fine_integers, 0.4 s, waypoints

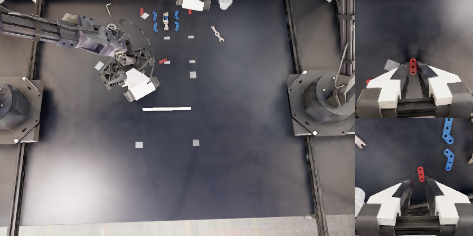R 345 -90 34, 0 4 -100, 18 98 4, 15. L 94 109 12, -1 1 -100, -53 85 1, 8. Camera -232 -22 785, 25 -1 -97, -3 -100 0
34500,-8983,3395,-2752,-31208,-652,1518,9439,10899,1226,8582,-30159,-189,820

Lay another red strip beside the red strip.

29639,-9442,4974,-6673,-30678,-566,2744,12703,10433,4678,7573,-30438,-96,171
